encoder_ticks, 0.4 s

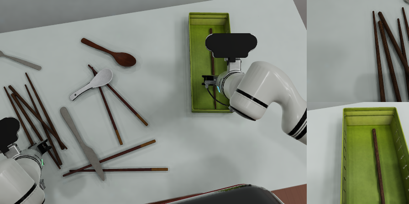R joints 27 110 -120 -84 6 75 60, 432 -214 40, 49 -13 -86, -25 -97 0, 15. L joints -20 -97 137 92 -7 -67 -82, 367 275 12, 48 17 -86, 33 -94 -1, 6. Camera 110 33 781, 37 -9 -92, -24 -97 0
2358,3299,687,1088,2121,2901,2735,15,1823,949,3610,3094,1970,1280,1114,6

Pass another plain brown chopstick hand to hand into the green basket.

2367,3229,716,929,2209,3002,2659,32,1815,1007,3588,3249,1912,1178,1139,0
